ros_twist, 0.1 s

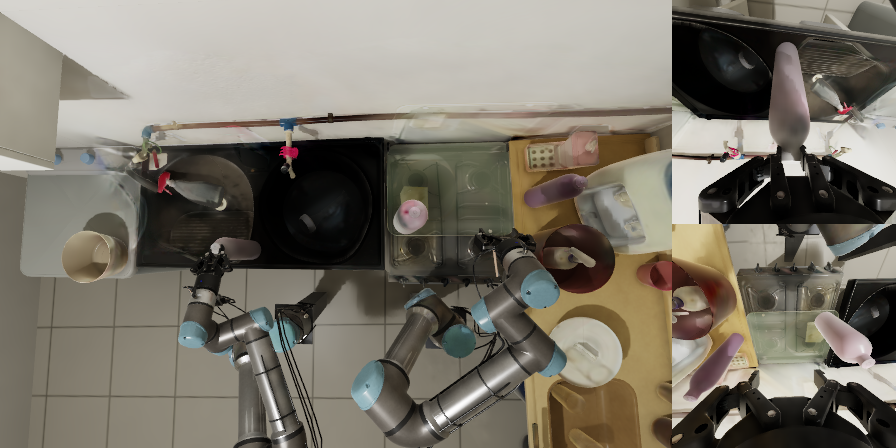R 368 -371 437, 48 0 -88, 0 100 -1, 88. L 304 506 362, 81 6 -59, -10 99 -4, 30. Camera 299 3 1531, 8 9 -99, 1 -100 -9

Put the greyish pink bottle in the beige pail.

right_twist: {linear: {x: 0.000, y: 0.000, z: 0.000}, angular: {x: 0.00, y: 0.00, z: 0.00}}
right_gripper: {position: 0.088}
left_twist: {linear: {x: 0.000, y: 0.000, z: 0.000}, angular: {x: 0.00, y: 0.00, z: 0.00}}
left_gripper: {position: 0.000}
